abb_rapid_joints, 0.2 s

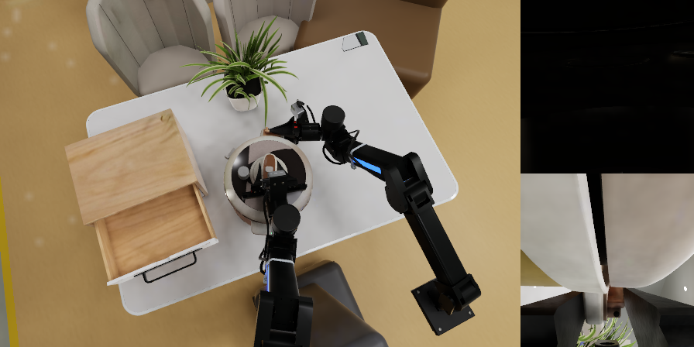R joints 6 161 115 39 -60 80, 608 -36 207, 39 92 -5, 3 5 100, 34. L joints -32 119 55 57 -18 -1, 490 32 291, 97 -22 -14, 23 97 6, 47. Camera 271 151 1064, 26 -11 -96, -39 -92 0
T_ROB_R: MoveAbsJ [5.7,161.2,115.1,38.7,-59.8,80.0], vmax, fine, tool0;
T_ROB_R: g_MoveTo 33.6;
T_ROB_L: MoveAbsJ [-31.6,119.1,54.6,57.0,-17.5,-0.7], vmax, fine, tool0;
T_ROB_L: g_MoveTo 46.5;

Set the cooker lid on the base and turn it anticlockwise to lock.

T_ROB_R: MoveAbsJ [5.7,161.1,115.3,38.1,-59.9,79.8], vmax, fine, tool0;
T_ROB_R: g_MoveTo 60.2;
T_ROB_L: MoveAbsJ [-30.7,117.9,53.8,56.6,-15.1,-1.4], vmax, fine, tool0;
T_ROB_L: g_MoveTo 67.2;
